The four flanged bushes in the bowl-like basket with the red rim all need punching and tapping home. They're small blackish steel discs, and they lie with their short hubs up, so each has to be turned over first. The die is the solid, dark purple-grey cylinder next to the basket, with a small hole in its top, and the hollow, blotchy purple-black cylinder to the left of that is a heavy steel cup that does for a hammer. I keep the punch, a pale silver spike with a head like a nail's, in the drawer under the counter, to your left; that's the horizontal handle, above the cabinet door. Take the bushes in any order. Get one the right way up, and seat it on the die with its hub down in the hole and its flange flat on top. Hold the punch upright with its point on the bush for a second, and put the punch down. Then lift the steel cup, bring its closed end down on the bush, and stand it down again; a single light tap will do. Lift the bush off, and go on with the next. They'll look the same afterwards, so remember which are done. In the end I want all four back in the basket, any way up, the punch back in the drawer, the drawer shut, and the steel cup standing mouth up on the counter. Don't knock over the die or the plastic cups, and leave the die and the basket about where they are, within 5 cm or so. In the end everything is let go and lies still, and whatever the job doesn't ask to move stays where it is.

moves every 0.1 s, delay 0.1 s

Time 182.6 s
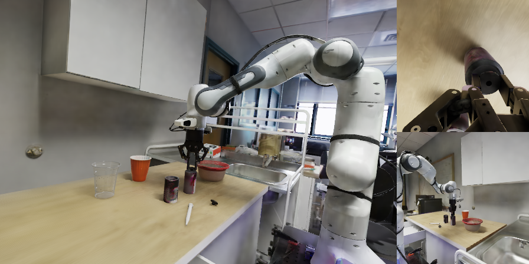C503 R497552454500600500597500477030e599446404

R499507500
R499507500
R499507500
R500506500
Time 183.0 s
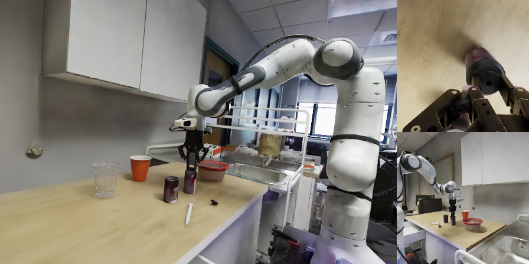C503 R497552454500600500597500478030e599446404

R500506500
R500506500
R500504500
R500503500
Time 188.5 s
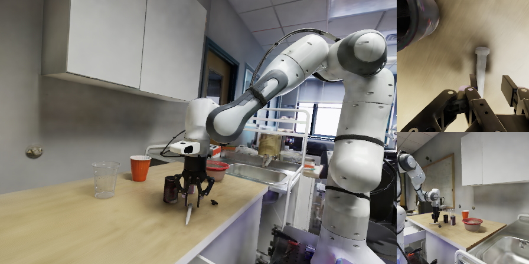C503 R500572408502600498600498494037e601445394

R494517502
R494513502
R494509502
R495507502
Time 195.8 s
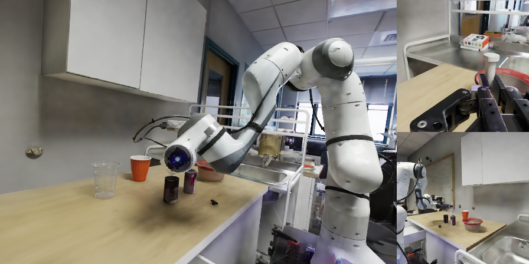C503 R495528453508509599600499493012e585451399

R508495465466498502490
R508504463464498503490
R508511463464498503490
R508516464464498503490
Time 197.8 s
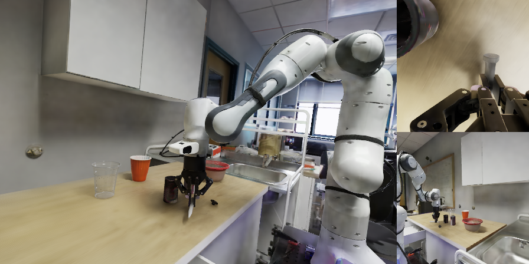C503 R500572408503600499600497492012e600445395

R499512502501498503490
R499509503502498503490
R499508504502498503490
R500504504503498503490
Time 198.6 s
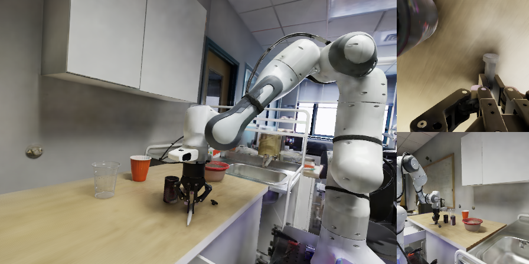C503 R500577408502600498600498493012e597446397

R501501503502499502490
R502501503
R503501502
R503501502
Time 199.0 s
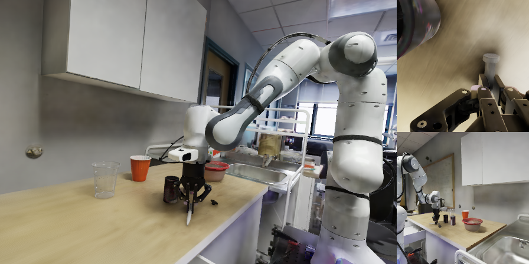C503 R499577408501600499600499494012e597446397

R503501502
R504501502
R504501502
R504499502
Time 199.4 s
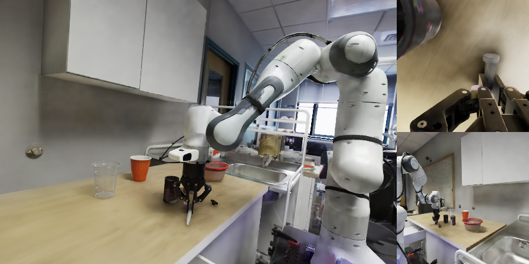C503 R499577408500600499600500494012e598446396

R504497502
R504497502501500500517
R504497502501500500517
R504487502501500500517
R502475502501500500509
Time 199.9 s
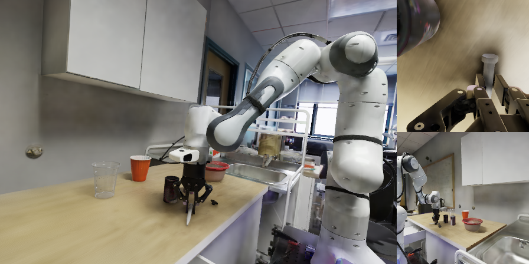C503 R500577408500600499600500494025e598446396

R497453506500505500540
R494434509500509500540
R482422520499523500540
R471417528499534500540
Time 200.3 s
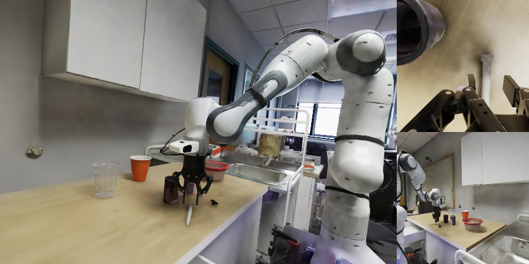C503 R498567411500600501599500489046e601445394

R462430537498544499531
R456445542497550499522
R458472540497546498513
R460493536497541497500
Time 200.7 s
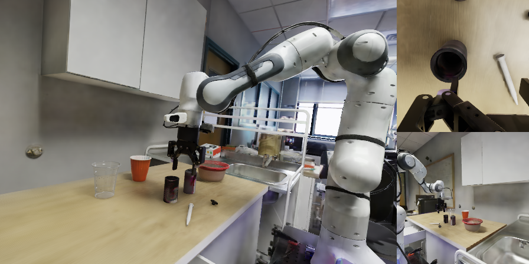C503 R489547422497600502585503448079e602445395

R471509522497527497500
R480514511497515497500
R489508504498507497500
R492499502498504498500
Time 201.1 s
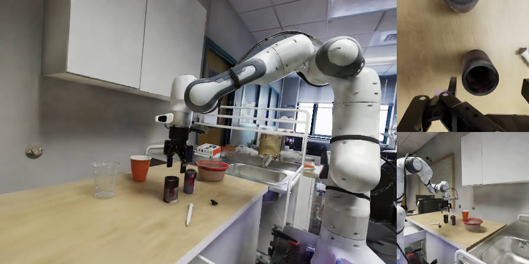C503 R482551429500600501568501427081e594447402

R493493501
R495491501
R496491500
R497492500
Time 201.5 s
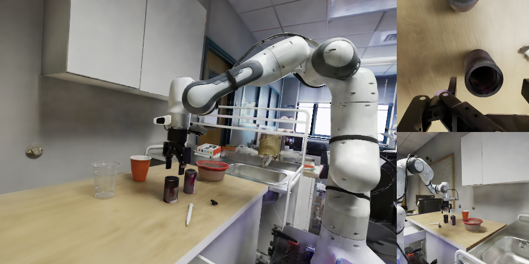C503 R481551429500600500567501425081e592448403

R498493500
R498496500
hold
hold
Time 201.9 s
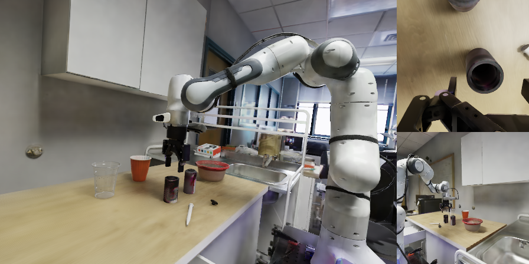C503 R480549430501600500566500425081e592448403

hold
hold
hold
hold
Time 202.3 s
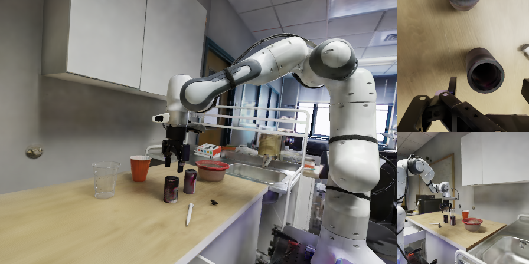C503 R480550430501600499566499425081e591448404

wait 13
R500509499
R499520498
R499532498
R497543498
R497542499
R497536501
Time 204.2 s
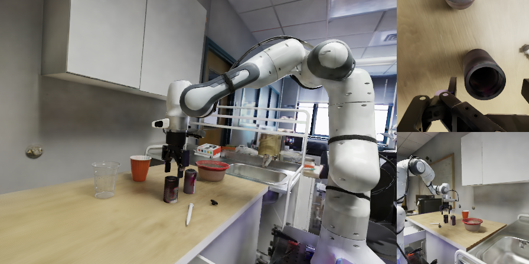C503 R480556429502600498566497424081e590449405

R496524502503499501500
R496514503503499502500
R497508503503499502460
R497506502503498501460
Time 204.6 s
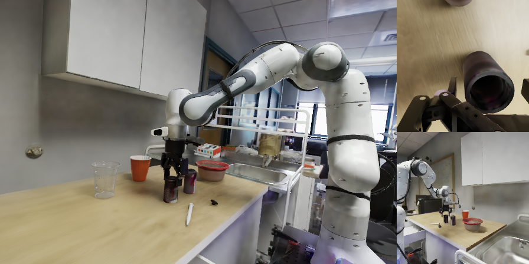C503 R480562428501600497565497424080e588450406

R498506502503498501460
R498506502503499501460
R499506502502499501460
R500506500501499500460
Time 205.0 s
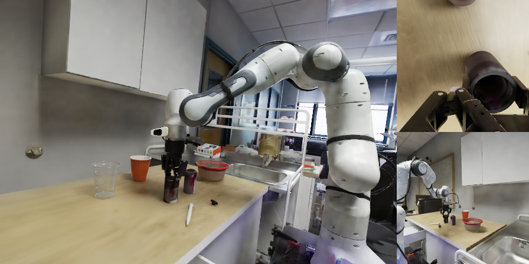C503 R480562429501600499566499425054e588450406

R500496501501500500460
R500486501501500500460
R503466504
R505447508
R512425519
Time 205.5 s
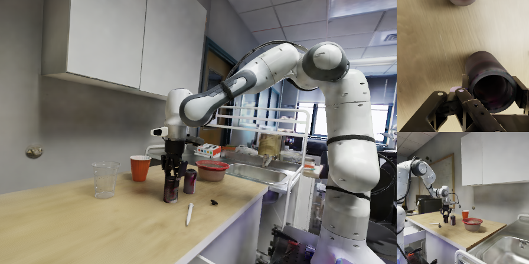C503 R480562429501600499566499425055e588450406

R517406530
R524400540
R529401545
R533417547498498502490
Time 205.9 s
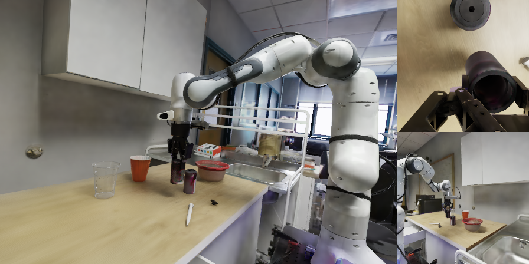C503 R485544438502600502565500424055e595447403

R534432547498498502490
R527463536497498502490
R520488525497497502490
R510500510497497502490
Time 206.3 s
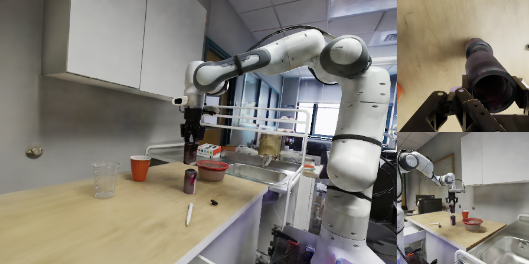C503 R495531453502600503564501424055e601445401

R503504500497497502490
R497496497498498503490
R495488497498498504490
R493482498498498504490
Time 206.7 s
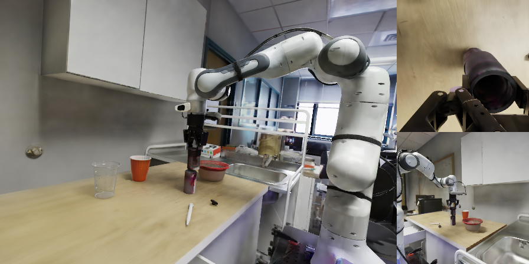C503 R498537455504600501565498424055e601445402

R493480498498498504490
R493479498498498504490
R493479498498498504490
R495480499499498504490
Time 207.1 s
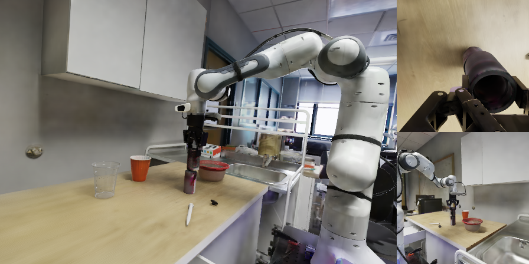C503 R497536455503600500565498424055e601445402

R498483500500499503490
R501489501
R503496500
R503501500
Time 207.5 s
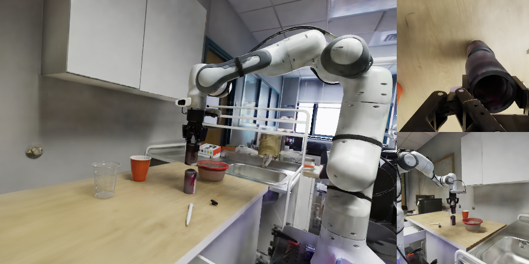C503 R496531455499600501566501425055e602445401

R503503499
R501503500
R500503500
R500502500
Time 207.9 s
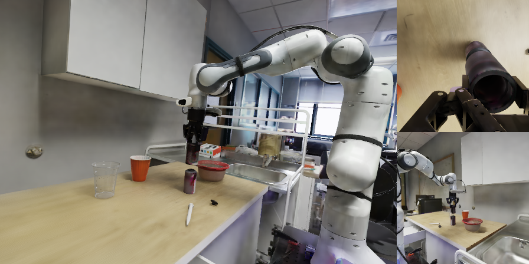C503 R497531455500600500566500425055e603445401

R500502500
R499510500
R499518500
R499525500
R498528501
R497528501
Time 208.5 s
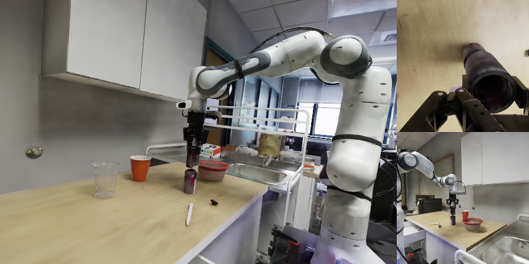C503 R497535454501600499566499425055e602445401

R497527502
R500500500500500500490
hold
hold
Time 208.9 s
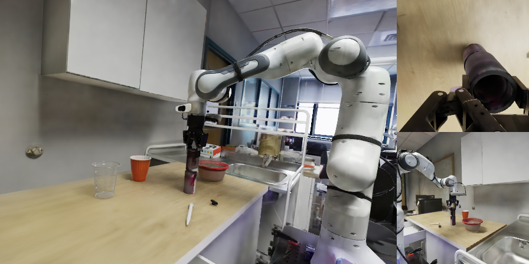C503 R497538454501600499566498425055e601445402

hold
R499502500
R497504501501500501490
R497491501
R497478501
R496468499
R496461496
R486469477
R476481457
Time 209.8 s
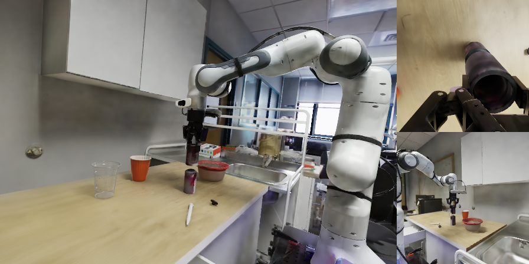C503 R496531454501600499566499425055e602445401

R468509442
R465532435
R468554445
R472570457
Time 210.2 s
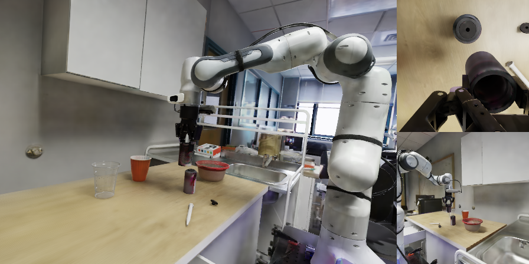C503 R489532438501600499568498426055e600446400

R480572477
R487568490503502501490
R492553499503501501490
R495540501504501501490
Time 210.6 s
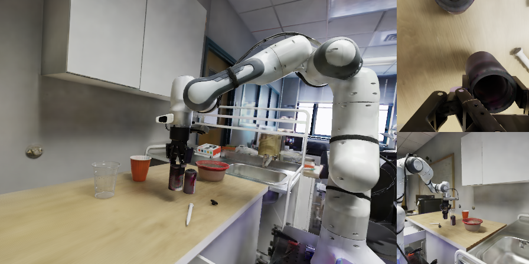C503 R483552429502600497567497426055e593448403

R496527501504501502490
R496520501504501502490
R497516500504501502490
R498515500504501502490
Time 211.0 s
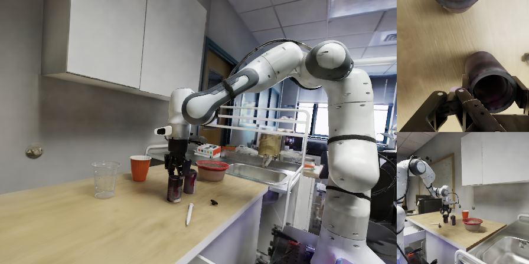C503 R483562429502600497567497426055e590449405

R498511499503501501490
R499510499503501501490
R499510499503501501490
R499510499503501501490
R499510499503501501490
R499510499503501501490
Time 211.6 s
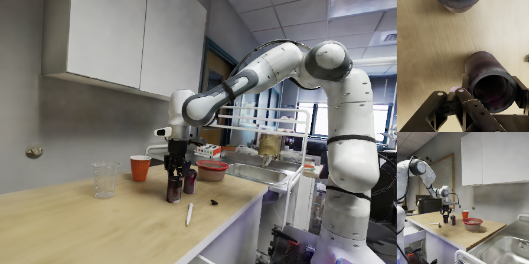C503 R482562429501600498567498426055e589449406

R500510498
R501510498
R502510498
R503510498500500500519
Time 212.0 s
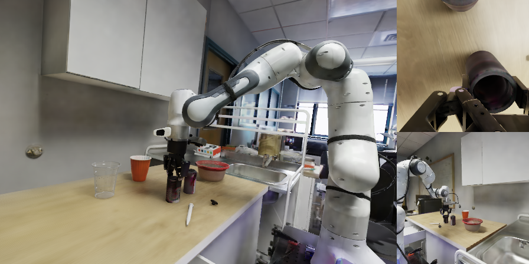C503 R482562429500600500566500425055e589449405

R503510499500500500519
R503500499500500499519
R504489498499500499513
R504467503499504499500
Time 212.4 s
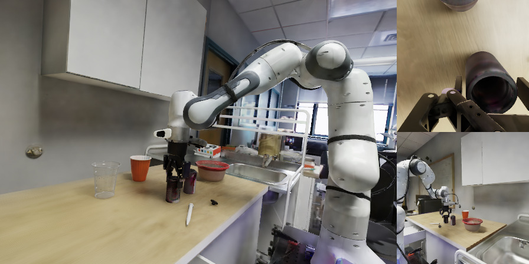C503 R482564429499600500566501425071e590449405

R506450507499509499500
R517443523499526498500
R527444537498541498500
R534456547497552498467
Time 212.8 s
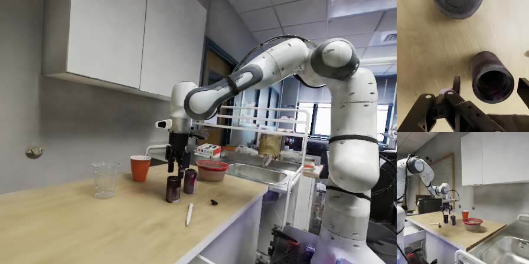C503 R483553434498600503554503416073e593448403

R537467549496556499467
R534480543496553499470
R531489536495548499480
R523505520495534499490
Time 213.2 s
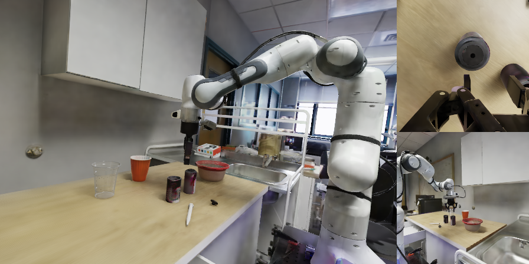C503 R492545451499600504502504400046e599446402

R516517508495521499500
R510521498496511499500
R505520494496506499500
R503513494496503500500
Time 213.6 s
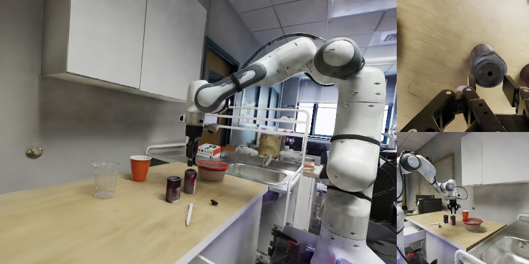C503 R496549456500600503480503402041e599446404

R501506495497502500500
R501501496497501500500
R501499496
R501498496
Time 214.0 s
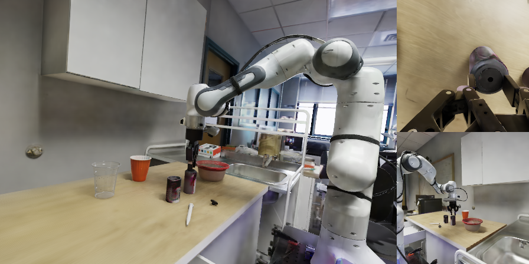C503 R497552456500600502478502402041e598446404

R501498496
R501498496
R501498498
R502498499
R502498499
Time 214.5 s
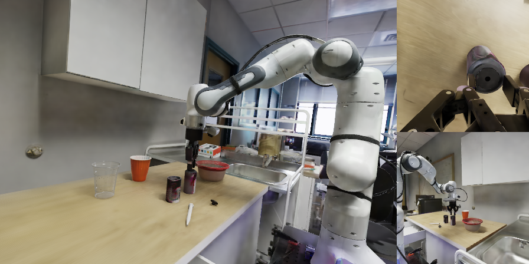C503 R496552455499600501477501403041e598446404

R502498500
R501498500
R500498501
R499498500
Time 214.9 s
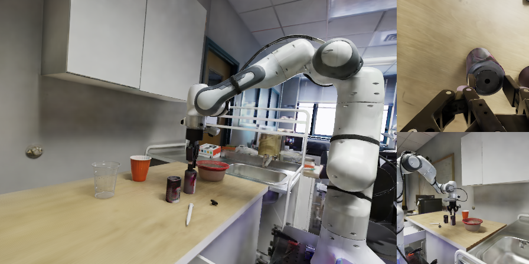C503 R497552455500600500477500403041e599446404

hold
hold
hold
hold
